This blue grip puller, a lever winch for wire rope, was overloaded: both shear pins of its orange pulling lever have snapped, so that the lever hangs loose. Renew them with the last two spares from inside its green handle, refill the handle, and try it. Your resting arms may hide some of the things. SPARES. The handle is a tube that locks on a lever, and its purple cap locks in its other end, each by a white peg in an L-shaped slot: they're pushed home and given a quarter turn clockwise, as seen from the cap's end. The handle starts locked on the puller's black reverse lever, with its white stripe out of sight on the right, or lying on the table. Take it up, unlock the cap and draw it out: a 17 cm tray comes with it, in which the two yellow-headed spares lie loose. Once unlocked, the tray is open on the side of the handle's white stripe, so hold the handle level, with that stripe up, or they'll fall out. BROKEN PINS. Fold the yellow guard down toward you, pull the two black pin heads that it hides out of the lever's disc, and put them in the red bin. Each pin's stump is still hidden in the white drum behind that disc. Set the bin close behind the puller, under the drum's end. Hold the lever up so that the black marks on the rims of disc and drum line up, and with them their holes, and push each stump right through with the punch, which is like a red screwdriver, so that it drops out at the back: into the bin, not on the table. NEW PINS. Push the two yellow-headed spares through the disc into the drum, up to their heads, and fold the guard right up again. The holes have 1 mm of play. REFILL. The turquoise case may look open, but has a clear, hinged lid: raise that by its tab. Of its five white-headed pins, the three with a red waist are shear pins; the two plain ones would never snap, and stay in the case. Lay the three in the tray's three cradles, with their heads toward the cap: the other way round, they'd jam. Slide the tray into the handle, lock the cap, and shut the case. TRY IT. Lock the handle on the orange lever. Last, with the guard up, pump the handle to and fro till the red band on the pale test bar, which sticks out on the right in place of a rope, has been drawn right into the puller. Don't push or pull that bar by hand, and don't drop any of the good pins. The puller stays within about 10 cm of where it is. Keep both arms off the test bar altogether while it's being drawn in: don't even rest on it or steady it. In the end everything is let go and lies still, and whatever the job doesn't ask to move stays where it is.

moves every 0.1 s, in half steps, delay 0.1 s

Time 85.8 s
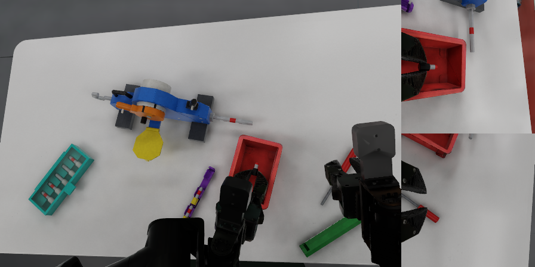C572 R536686277496587549600500508023e567629177 L492709275520571568596500472013e400659204

L500500502500500500507
L498500500
hold
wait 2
L498468500
L498432500
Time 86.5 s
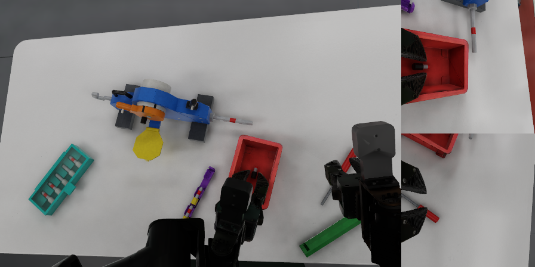C572 R536686277496587549600500508023e567629177 L492707275520571567596500472020e397658206

L473406511502500498506
L443400520502500498506
L398428530502500500505e413490524
L375452534e388488515
L357470536
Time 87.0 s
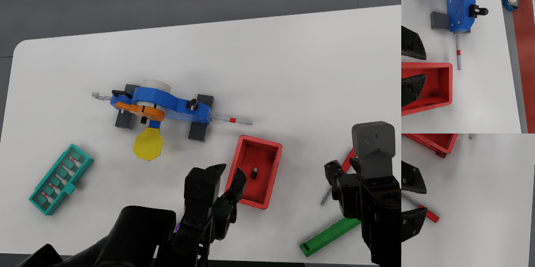C572 R536686277496587549600500508023e567629177 L474689278521572567596500471025e385656208

L363470532504498498500
L363474536502496500500
L362478540500494500500
L369484557502490500500
L371494568502488502500e431468484
